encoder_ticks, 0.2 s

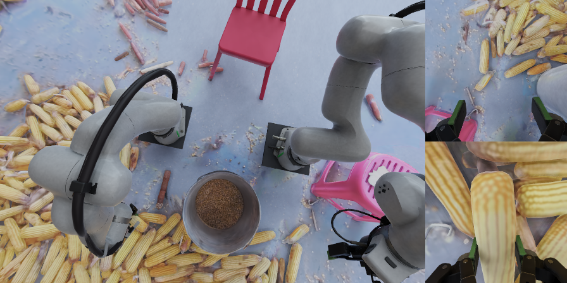R joints -2 38 -5 -130 85 164 -156, 481 -417 35, 21 20 -96, 92 -38 13, 51. L joints 4 -62 7 -161 2 127 10, 348 386 503, 45 -1 -89, 0 -100 1, 91. Camera 212 -40 1145, -20 -4 -98, -21 98 0
2030,2477,1987,574,3017,3916,278,51,2098,1345,2131,212,2071,3489,2164,91

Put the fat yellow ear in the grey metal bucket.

2034,2467,1984,567,3007,3915,288,11,2098,1345,2131,212,2071,3489,2164,91
